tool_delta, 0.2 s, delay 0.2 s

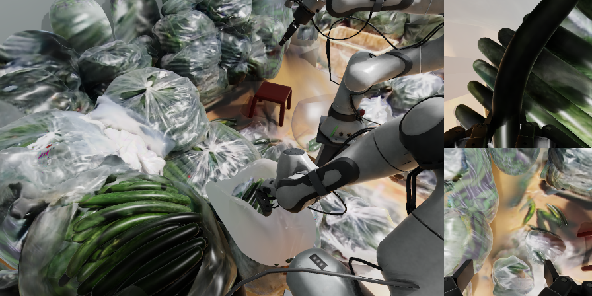R 279 432 1150, -45 87 19, 39 0 92, 88. L 216 878 443, -3 96 -28, -17 27 95, 33. Camera 1332, 0 70 72, 100 0 0

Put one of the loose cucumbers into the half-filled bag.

L500500500500500500514
